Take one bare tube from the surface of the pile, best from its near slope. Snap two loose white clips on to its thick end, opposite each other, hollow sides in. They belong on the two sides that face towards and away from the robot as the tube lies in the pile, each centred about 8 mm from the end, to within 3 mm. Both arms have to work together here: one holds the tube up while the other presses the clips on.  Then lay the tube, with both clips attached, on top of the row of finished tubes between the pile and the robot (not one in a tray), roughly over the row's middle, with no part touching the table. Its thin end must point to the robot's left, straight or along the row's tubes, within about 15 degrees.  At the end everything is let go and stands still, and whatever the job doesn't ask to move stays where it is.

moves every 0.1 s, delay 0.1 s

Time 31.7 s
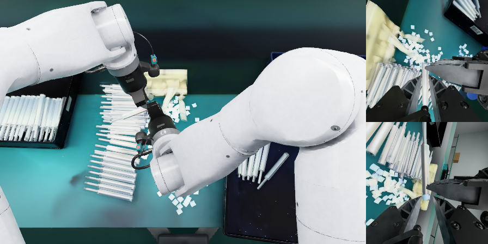C564 R479652340474542587475410536023e538558288 L471654337518597485531480407015e429556286

L499500503
L499500502
R501498495
R502496492
R506489486
R510482482
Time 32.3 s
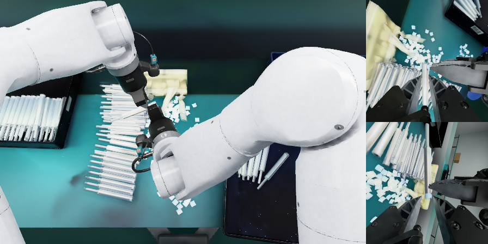C564 R480652337474543586475411537023e539556287 L471654337518597486531481407015e429556286

R523471485
R535462490
R537461497
R533464500e533466469
R522475502
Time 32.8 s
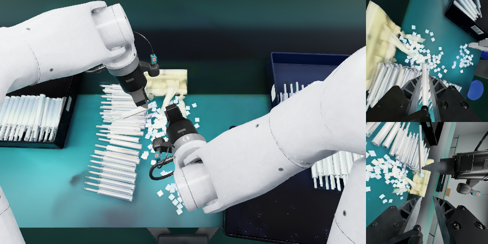C564 R493638330473544586474411537023e551544279 L471654338518597486531481407015e429556286

R513483502
R505492501
R502496501
hold
hold
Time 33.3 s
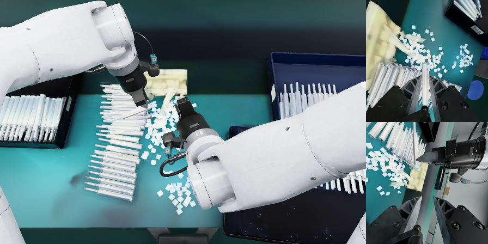C564 R498633330474543587475410537023e556538273 L471654338518597486531481407015e429556285

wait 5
L497502494501502500490
L494505487503505501490
L491508475504508502490
L489510468505509503490
L493506476503506501490
L493506476503506501490
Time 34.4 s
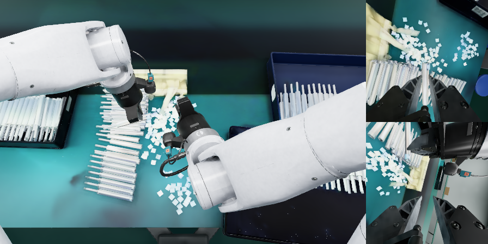C564 R498633330474542587475410536023e557538273 L467658329514599492522489403015e423552280

L489510472505508502490
L494508476502506501490
L493507477503506502490
L489510472506509503490
L493508475502506501490
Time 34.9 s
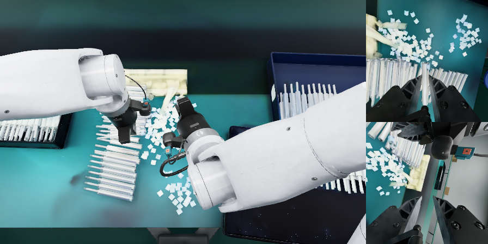C564 R498633330474542587475410536023e557538273 L462662319509600500510499400015e416549275

L494509477503506501490
L490513474506509502490
L494511475502506501490
L495512481502504501490
L494514484504506502490
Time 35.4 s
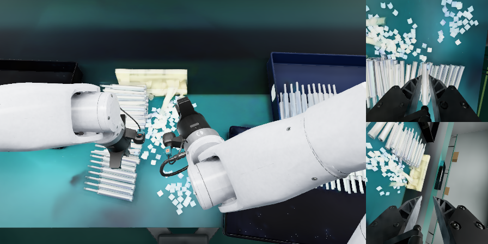C564 R498633330474542587475410536023e557538273 L458668308507599508497508400015e410549270

L495515480502506502490
L497510486501504501490e493507499
L497510489501504501490e493507500
L499510491502504501490
L499510490502504501490
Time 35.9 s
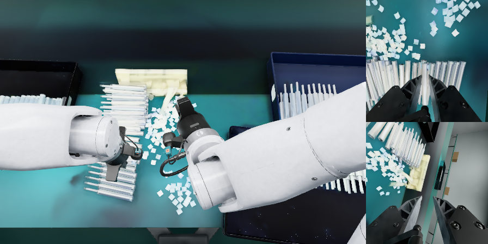C564 R498633330474542587475410536023e557538273 L456673303505599512489513401015e408551269

L498508492501504501490
L498507493501503501490
L499506494501503501490
L499506493500503501490
L499505495501503501490
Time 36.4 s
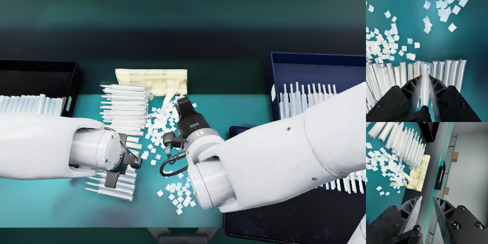C564 R498633330474542587475410536023e557538273 L455676301505599515483516403015e408552270

L499505494501503501490
L499504494
L499503496
L500501497
L500501498
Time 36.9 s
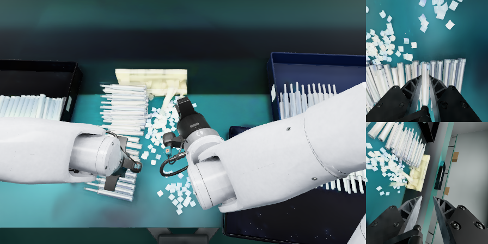C564 R498633330474542587475410536023e557538273 L455678300504599517480517404015e408553271

L500501498
L500501498
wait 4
L500502499
L500504498
L499503498
L499503498
L500504498
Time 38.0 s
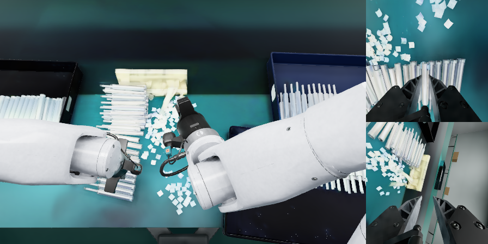C564 R498633330474542587475410536023e557538273 L455679299504599516480517404015e408554272

L500503498
L500503499
L500503500
L499503500
L499503502
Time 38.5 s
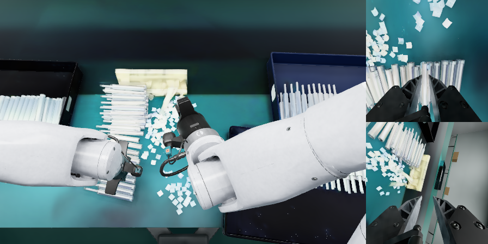C564 R498633330474542587475410536023e557538273 L455681298504599516479517404015e408555273

L499503502
L500500500
hold
hold
hold
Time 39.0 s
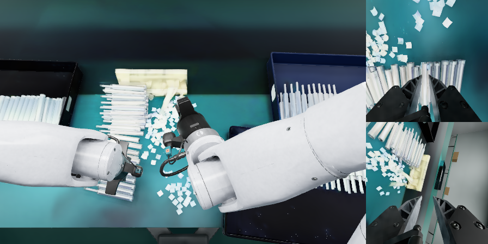C564 R498633330474542587475410536023e557538273 L455681298504599516479517404014e408555273

L500499500500500500514
L500499500500500500511
L500500500500500500508
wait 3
L500494500
L500488500
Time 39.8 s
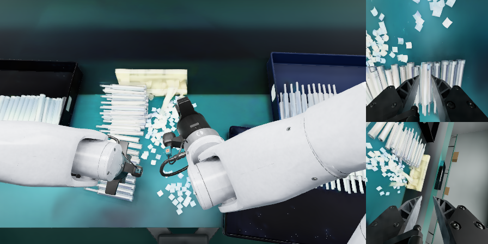C564 R498633330474542587475410536023e557538273 L455680298504599516479517404025e408554272

L500478501
L500470501
L500474503
L500481503
L500491501
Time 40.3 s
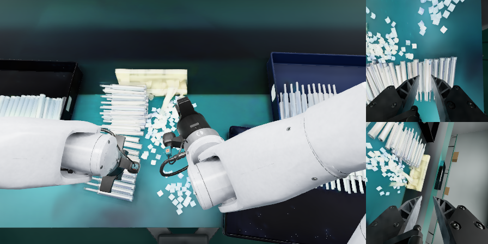C564 R498633330474542587475410536023e557538273 L455670298504599516479516404025e407548265

L501497501
hold
hold
hold
hold
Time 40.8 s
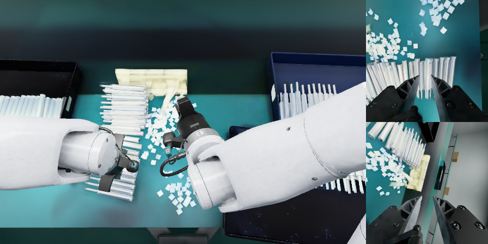C564 R498633330474542587475410536023e557538273 L455668298504599516479517404025e407547264

hold
hold
hold
hold
hold
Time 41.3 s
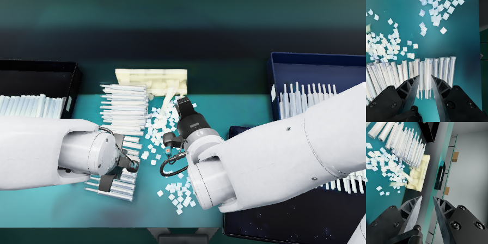C564 R498633330474542587475410536023e557538273 L455668298504599516479517404025e406547264

hold
hold
hold
hold
hold
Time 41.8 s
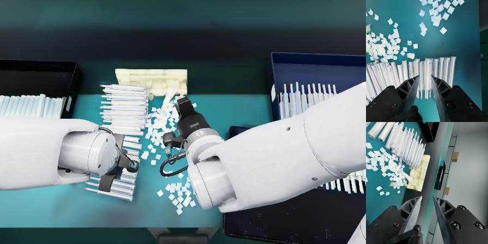C564 R498633330474542587475410536023e557538273 L455668298504599516479517404025e406547264

done
